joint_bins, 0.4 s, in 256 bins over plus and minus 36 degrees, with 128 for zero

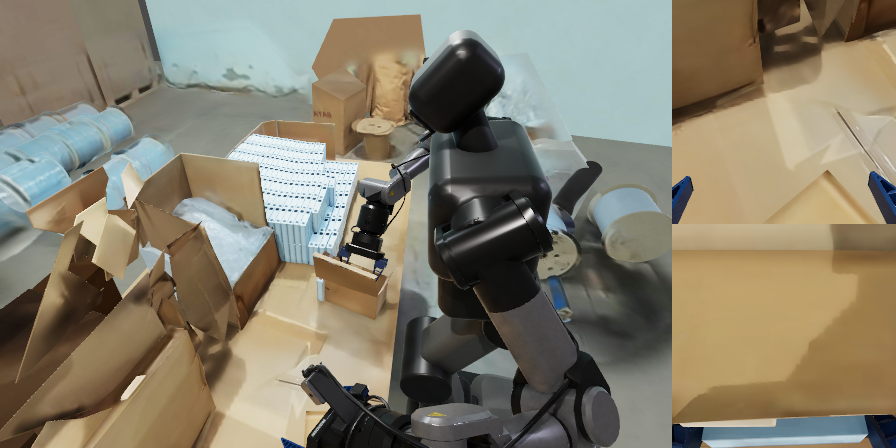R joints -15 -63 43 -125 120 -48 -118, 242 -92 88, 13 56 -82, -97 23 0, 84. L joints 30 24 54 -124 -86 -79 -37, 244 403 239, 75 -34 -57, -41 -91 1, 101. Camera 122 712 909, 18 -78 -60, -97 -22 0

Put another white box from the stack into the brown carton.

129 130 130 132 129 130 125 108 128 128 128 128 128 128 128 255
